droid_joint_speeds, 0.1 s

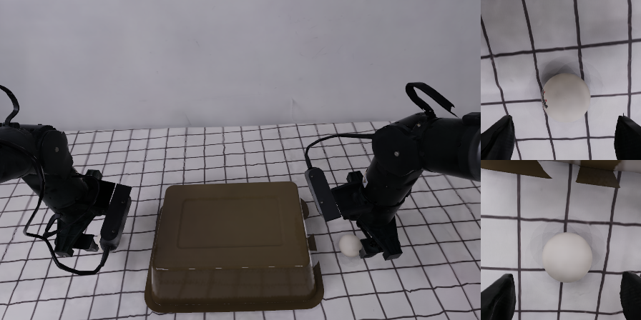R joints 25 98 -61 0 51 -74, 290 -161 71, 8 1 -100, 98 17 8, 63. L joints -3 94 -55 0 49 90, 306 286 73, 11 4 -99, -99 6 -11, 62. Camera 10 16 551, 69 3 -73, 0 -100 -4

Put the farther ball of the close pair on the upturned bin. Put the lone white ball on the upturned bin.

[-0.02, 0.07, 0.11, 0.00, -0.18, -0.02, 0.36, 0.00, 0.10, 0.10, 0.00, -0.19, 0.00, 0.37]
